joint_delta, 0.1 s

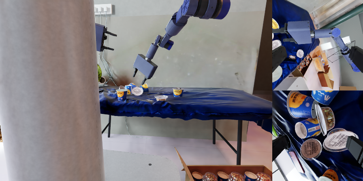R joints -26 98 78 -58 21 55 35, 564 -39 110, 29 44 -85, -42 -74 -52, 82. L joints 25 98 -82 -84 -63 72 5, 474 102 340, 24 -93 -27, -36 -34 87, 81. Camera -411 -202 217, 97 18 -18, 18 -98 0

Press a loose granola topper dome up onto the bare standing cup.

R500483464530502420410501 L500500500500500500500501
